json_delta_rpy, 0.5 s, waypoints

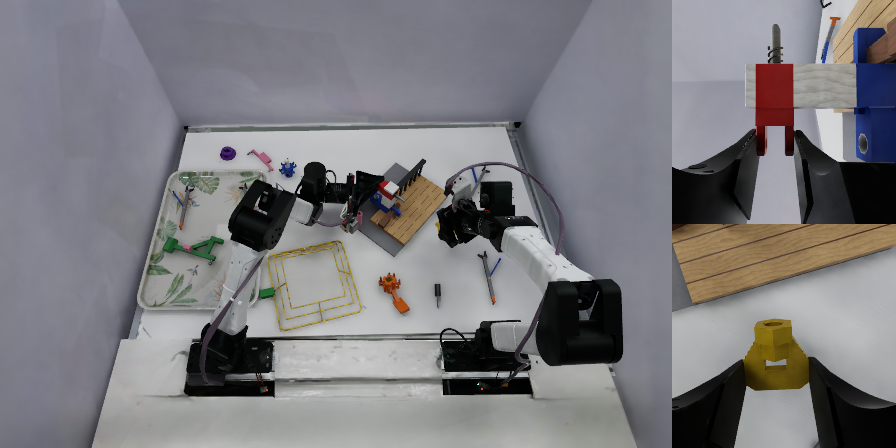R 307 -247 96, 56 38 -74, 56 -83 0, 50. L 441 -69 112, -7 -100 0, 0 0 -100, 27. Camera -173 54 959, 50 0 -87, -1 -100 0

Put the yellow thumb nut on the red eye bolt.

{"right": {"position": {"x": 37.3, "y": 59.3, "z": 29.8}, "rotation": {"roll": -5.9, "pitch": 8.9, "yaw": 11.7}, "grip": 0.09}, "left": {"position": {"x": 0.1, "y": 0.0, "z": -0.2}, "rotation": {"roll": 0.0, "pitch": 0.0, "yaw": 0.1}, "grip": 0.00}}
